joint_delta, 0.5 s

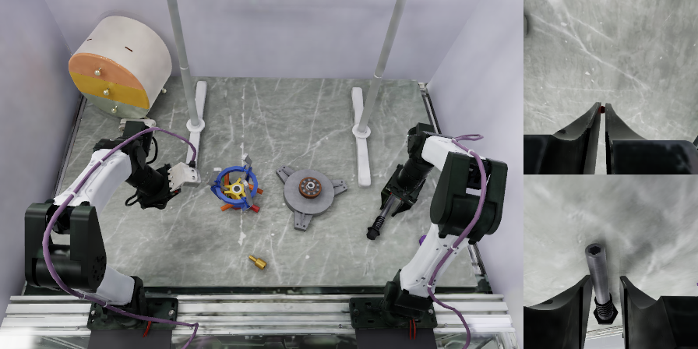R joints -13 108 66 -51 -1 24, 277 -349 17, -4 3 -100, -60 -80 1, 29. L joints -3 85 57 -56 22 73, 254 256 78, 7 -39 -92, -98 -21 2, 6. Camera -175 42 954, 51 -4 -86, -1 -100 4

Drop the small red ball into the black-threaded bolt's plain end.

R505500503500495505471 L500500500500500500494
